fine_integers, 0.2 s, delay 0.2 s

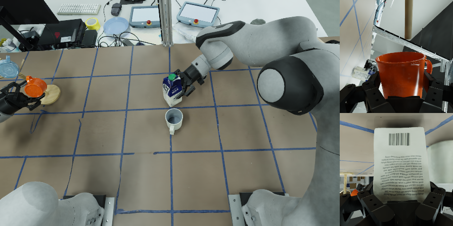R 526 -16 97, -50 78 -37, -84 -54 0, 79. L 510 614 187, 54 -83 12, 29 32 90, 67. Camera 98 -24 780, 41 3 -91, -2 -100 -4
52556,-1637,9695,-19522,10765,13305,7914,50999,61424,18720,12697,6991,1195,6706

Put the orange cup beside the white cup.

52556,-1587,8363,-19521,10771,13301,7900,49731,55301,17689,13320,5530,2932,4500
